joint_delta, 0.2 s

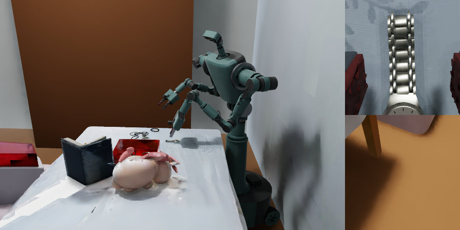R joints 93 -83 69 133 -20 -65 -159, 321 -416 86, 78 0 -63, 1 -100 2, 86. L joints -113 -122 146 -101 32 103 -21, 411 57 54, 40 -16 -90, -36 -93 1, 33. Camera 1020 1740 837, -32 -88 -34, -94 34 0

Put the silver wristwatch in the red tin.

R502503504499505501500500 L520508488528510453496501
